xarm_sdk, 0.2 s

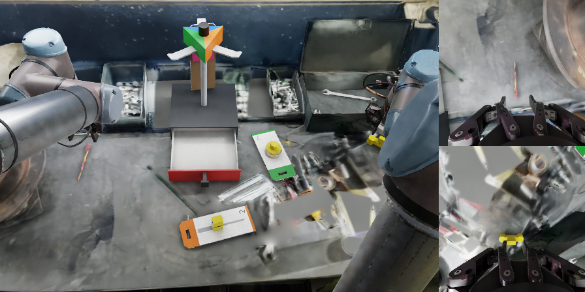R 620 -492 62, 20 -15 -97, 62 78 1, 40. L 617 325 56, 0 0 -100, 9 100 0, 60. Camera 5 3 847, 59 -4 -81, -3 -100 3
right.set_servo_cartesian([619.7, -491.9, 62.0, 179.5, 14.6, 141.3])
right.set_gripper_position(386)
left.set_servo_cartesian([617.4, 324.5, 55.7, 179.8, 0.1, 175.0])
left.set_gripper_position(578)

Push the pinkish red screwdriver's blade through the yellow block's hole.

right.set_servo_cartesian([619.7, -503.3, 59.8, 179.9, 14.9, 142.0])
right.set_gripper_position(387)
left.set_servo_cartesian([617.4, 324.5, 55.7, 179.8, 0.1, 175.1])
left.set_gripper_position(580)
